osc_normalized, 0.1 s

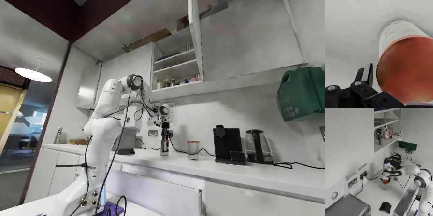R 584 -63 526, 0 0 -100, 98 19 0, 88. Camera -363 -576 545, 83 49 26, 50 -87 4

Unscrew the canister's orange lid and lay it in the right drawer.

[-0.002, -0.001, 0.000, -0.002, -0.003, 0.000, -0.09]
